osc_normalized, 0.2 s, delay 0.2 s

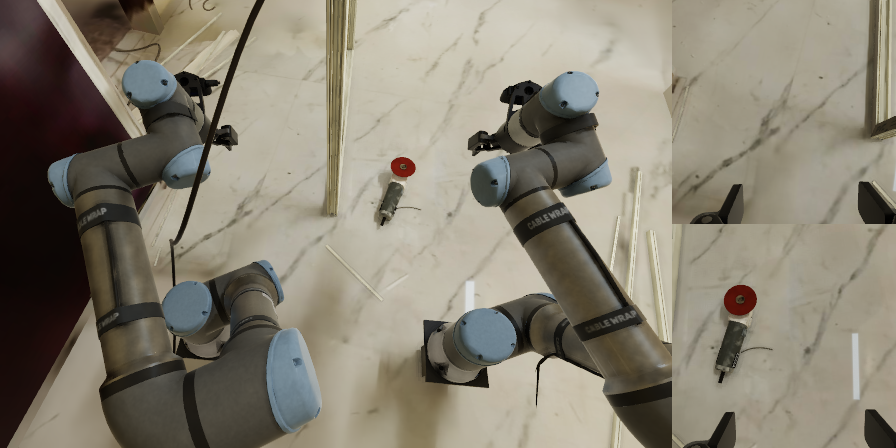R 414 -349 531, 38 -1 -92, -3 -100 0, 87. L 359 328 536, 39 3 -92, 15 -99 3, 79. Camera -192 -6 1203, 48 3 -87, 9 -100 2

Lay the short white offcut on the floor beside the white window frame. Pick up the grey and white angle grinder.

[0.117, 0.103, -0.223, 0.006, 0.044, -0.044, -0.99, -0.042, -0.221, -0.242, -0.024, 0.053, 0.099, -0.46]
